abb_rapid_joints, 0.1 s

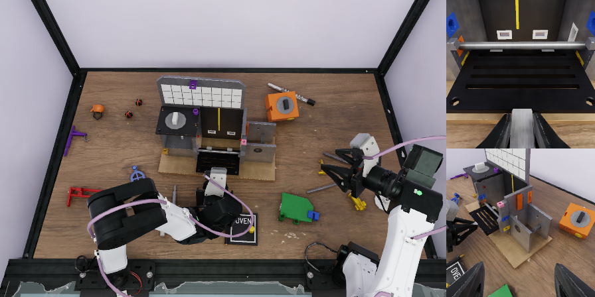R joints -29 46 50 -58 -63 -51, 214 -243 268, 66 66 -37, 71 -70 0, 53. L joints -68 105 33 34 -56 -34, 266 37 64, 94 -8 -33, -8 -100 1, 17. Camera -178 25 979, 51 -1 -86, 0 -100 1
T_ROB_R: MoveAbsJ [-28.7,46.0,49.6,-57.6,-62.7,-50.8], vmax, fine, tool0;
T_ROB_R: g_MoveTo 52.5;
T_ROB_L: MoveAbsJ [-68.0,104.6,33.1,33.5,-56.4,-34.3], vmax, fine, tool0;
T_ROB_L: g_MoveTo 16.6;

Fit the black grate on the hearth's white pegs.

T_ROB_R: g_MoveTo 52.6;
T_ROB_L: MoveAbsJ [-66.5,105.2,34.3,35.1,-55.4,-32.6], vmax, fine, tool0;
T_ROB_L: g_MoveTo 0.0;
